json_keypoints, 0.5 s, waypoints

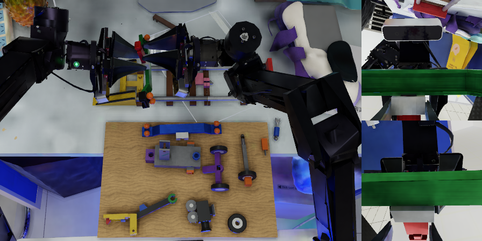R 411 43 191, -2 100 7, -97 -3 23, 29. L 401 57 172, 0 -97 -23, 98 5 -22, 28. Camera -5 -2 855, 37 -2 -93, -4 -100 1
{"right": {"points": [412.7, -77.1, 181.9, 434.4, 43.3, 184.9, 386.8, 41.7, 196.4]}, "left": {"points": [401.7, 173.7, 199.4, 424.5, 57.9, 167.1, 377.9, 55.7, 177.5]}}

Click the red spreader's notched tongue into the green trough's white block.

{"right": {"points": [411.9, -75.4, 184.7, 433.3, 45.2, 189.1, 385.2, 43.2, 199.8]}, "left": {"points": [402.0, 173.9, 199.9, 411.4, 57.5, 170.7, 391.9, 56.5, 175.0]}}
